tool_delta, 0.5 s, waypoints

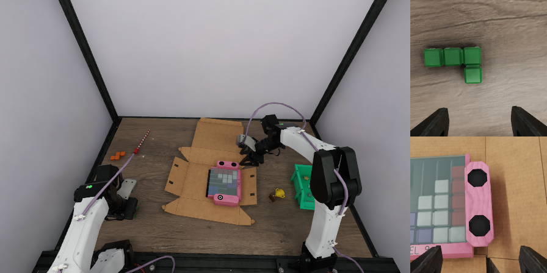R 172 702 523, -61 78 9, 15 1 99, 55. L -269 720 295, 5 97 22, 99 -2 -13, 45. Camera 804, 1 73 68, 100 -1 0

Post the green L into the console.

R501500500501500500501 L497492507503502498501
